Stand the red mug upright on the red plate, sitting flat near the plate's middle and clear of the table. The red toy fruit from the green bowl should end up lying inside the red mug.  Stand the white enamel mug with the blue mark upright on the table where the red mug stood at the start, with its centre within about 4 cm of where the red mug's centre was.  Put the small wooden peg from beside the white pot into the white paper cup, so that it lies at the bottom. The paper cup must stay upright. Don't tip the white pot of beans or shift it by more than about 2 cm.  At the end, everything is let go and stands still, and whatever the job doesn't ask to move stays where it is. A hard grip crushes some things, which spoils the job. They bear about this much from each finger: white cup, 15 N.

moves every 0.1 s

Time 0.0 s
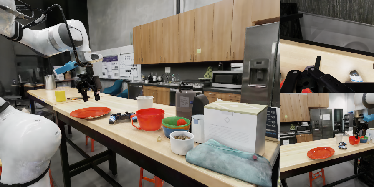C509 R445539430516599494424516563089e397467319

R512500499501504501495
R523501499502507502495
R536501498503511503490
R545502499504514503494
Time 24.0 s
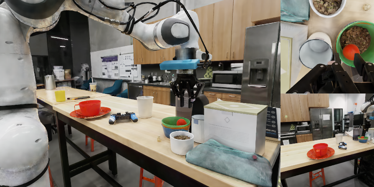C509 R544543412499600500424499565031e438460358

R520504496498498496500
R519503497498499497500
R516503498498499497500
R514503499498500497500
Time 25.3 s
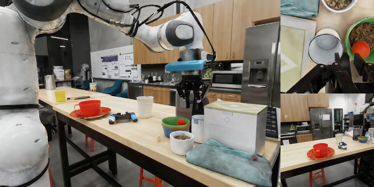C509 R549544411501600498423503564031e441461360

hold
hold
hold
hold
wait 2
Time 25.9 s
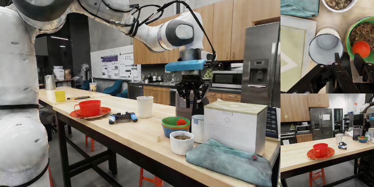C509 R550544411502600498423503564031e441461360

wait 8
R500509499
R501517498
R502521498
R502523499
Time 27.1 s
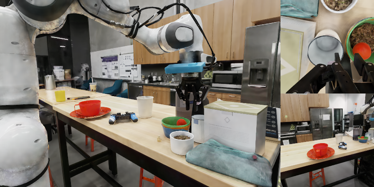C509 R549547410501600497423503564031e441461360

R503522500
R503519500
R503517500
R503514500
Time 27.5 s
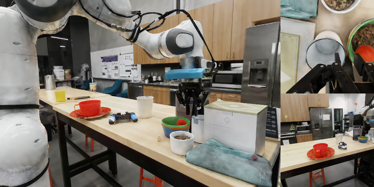C509 R549551410501600497423503564031e442462361

R503513500
R503513501
R503513501
R502511501
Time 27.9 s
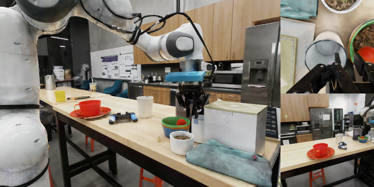C509 R550554410501600497423503564031e442462361

R502509501
R502506501
R502505501
R502505501501499499469
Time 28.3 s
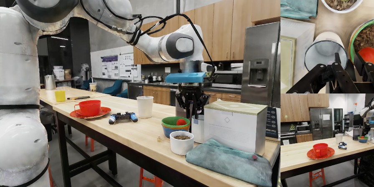C509 R550554410502600497423503564030e442462361

R502504501501499499469
R501503500501499500473
R501502500501499500482
R501500500501499500492
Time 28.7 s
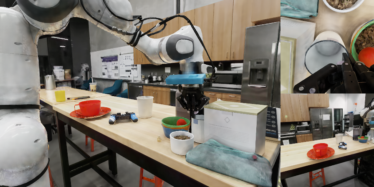C509 R550555410502600497424504564004e443462361

hold
hold
hold
hold
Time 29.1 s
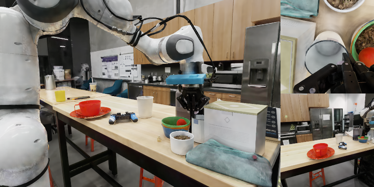C509 R550555410502600497423504564004e443462361

hold
hold
hold
hold
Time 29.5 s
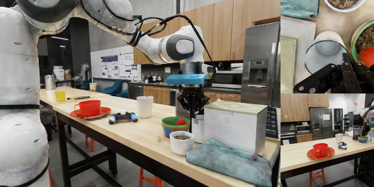C509 R550555410502600498423503564004e442462361

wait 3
R499488501
R499476501
R499463501
R498451500
R497443499
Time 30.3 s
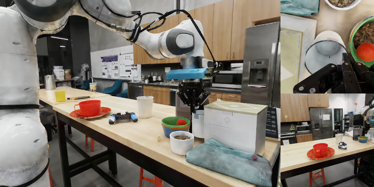C509 R551549411503600499423503564004e441461360

R496440499
R485447499
R474455499
R462466500497500502496
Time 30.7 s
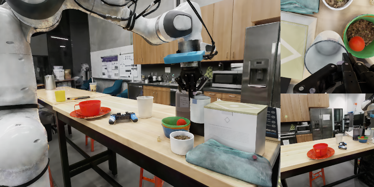C509 R548535412503600501422502563004e438460358

R454474500497501502496
R449480499496502501496
R446485498496503501496
R445488498496503500496
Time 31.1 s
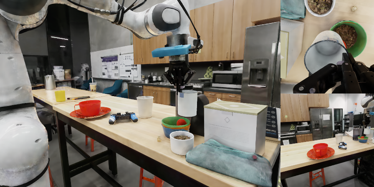C509 R536530415502600502422500562004e431459354

R445490499495503500496
R447492502495502500496
R449493506495502499496
R454495511495503499496
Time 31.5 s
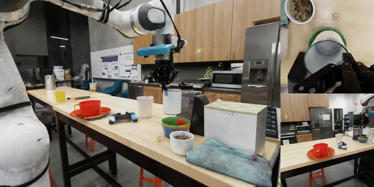C509 R522529420501600502422500562004e424458349

R457497515495503499496
R463499519495503499496
R467501522496503499496
R473503526496503499496
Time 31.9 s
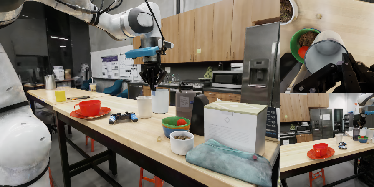C509 R511530428501600501421501562004e421458348

R477504530497503499496
R483506534497503499496
R488509538498503499496
R492513540498503499496
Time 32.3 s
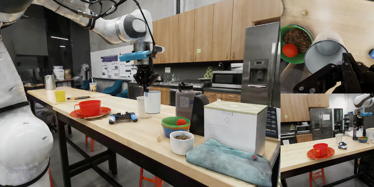C509 R505533438502600499421502562004e422458351

R494516541498503499496
R496523536499503500496
R498528531499503500496
R500520521499503500496
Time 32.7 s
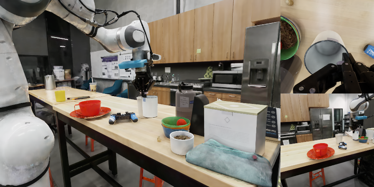C509 R503541448502600499421502562004e425458356

R501521512499503500496
R500520507499503500496
R499520504499503499496
R498515502499503499496
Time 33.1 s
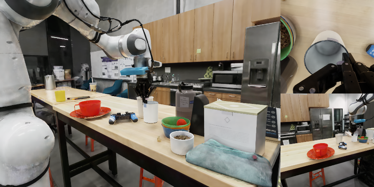C509 R503548450501600498421502562004e428459359

R497513502499503499496
R498510501499503499496
R498509501500503499496
R498508501500503499496
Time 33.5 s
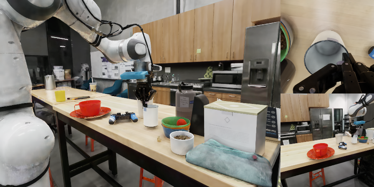C509 R503552450501600498422502562004e429459360

R498508501499503499496
R498507501
R498507501
R498506502
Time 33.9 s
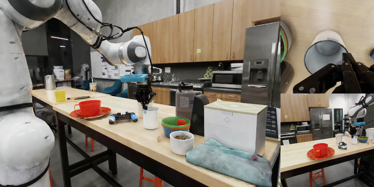C509 R503555450501600498422502562004e429459360

R498503501
R498502501
R498502501
R498502501
R498502501
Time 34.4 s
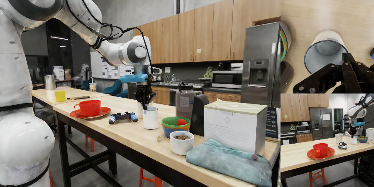C509 R503555451501600499422502563004e429459360

R498502500
R499502500
R500502499
R501502498
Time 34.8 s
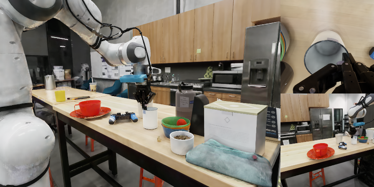C509 R503555451502600499423502564004e429459361

R501502498
R501502498
R501502498
R501502498
R501502498
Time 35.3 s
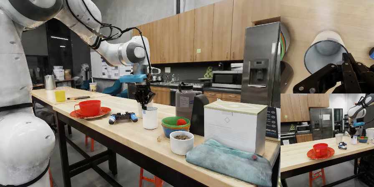C509 R502555451502600498423503564004e429459361

R501502498500500500527
R501502498500500500527
R502501498500500500524
R502497500501500500515
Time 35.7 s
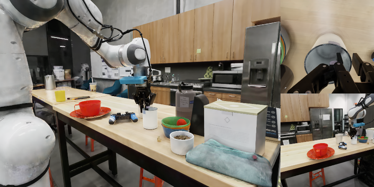C509 R502557450501600497423503564028e429459361

R502494502501499499506
R501493503
R500493502
R500494501
